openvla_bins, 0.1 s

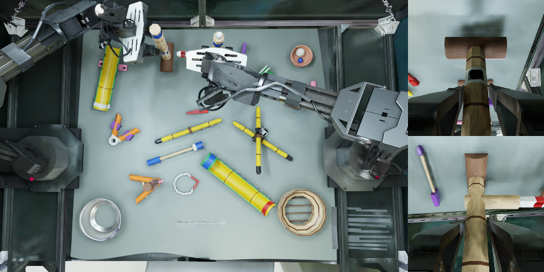R 34 -238 766, 2 -44 90, -100 -7 -1, 26. L -118 -249 763, 50 8 86, 6 -100 6, 26. Camera 854, 0 -7 -100

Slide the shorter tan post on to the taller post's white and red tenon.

128 128 128 128 128 128 0 130 128 131 128 128 128 0
